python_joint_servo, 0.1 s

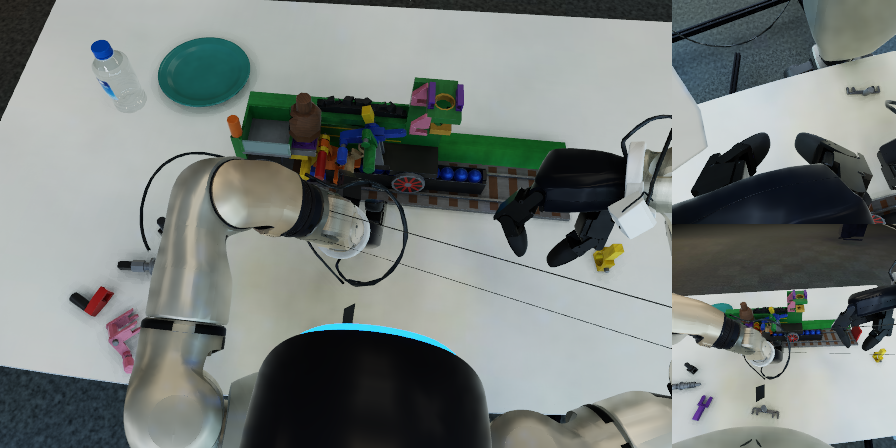R joints -71 -77 70 22 46 -54 67, 235 -181 205, -47 11 -88, 19 98 2, 25, tips -15 63 132, -15 95 129, -51 38 63. L joints -97 20 -124 3 96 -28 -1, 372 46 87, 100 3 -4, -4 5 -100, 12, tips 2 70 124, 4 89 130, 43 37 57. Camera -4 10 699, 44 6 -90, 14 -99 0
right.servo_j([-1.237, -1.346, 1.228, 0.378, 0.809, -0.946, 1.176])
right.gripper.move(0.025)
right.move_thumb(-0.015, 0.063, 0.132)
right.move_index(-0.015, 0.095, 0.129)
right.move_middle(-0.051, 0.038, 0.063)
left.servo_j([-1.689, 0.347, -2.169, 0.051, 1.676, -0.490, -0.017])
left.gripper.move(0.012)
left.move_thumb(0.002, 0.070, 0.124)
left.move_index(0.004, 0.089, 0.130)
left.move_middle(0.043, 0.037, 0.057)

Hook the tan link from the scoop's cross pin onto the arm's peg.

right.gripper.move(0.030)
left.servo_j([-1.648, 0.445, -2.156, -0.007, 1.732, -0.359, -0.046])
left.gripper.move(0.000)
